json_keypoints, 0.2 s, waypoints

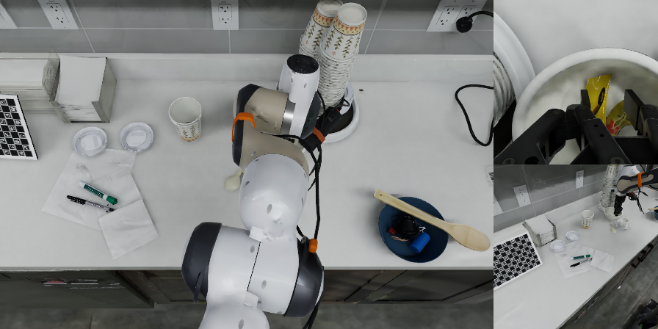R 713 -196 34, -3 0 -100, -78 63 2, 38. Camera 122 -73 1075, 46 -1 -89, 0 -100 1
{"arm": {"points": [716.2, -196.0, 154.0, 735.4, -213.9, 33.4, 690.6, -177.7, 34.7]}}

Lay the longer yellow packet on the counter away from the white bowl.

{"arm": {"points": [721.5, -198.4, 136.5, 743.9, -216.2, 16.5, 698.2, -180.9, 16.6]}}
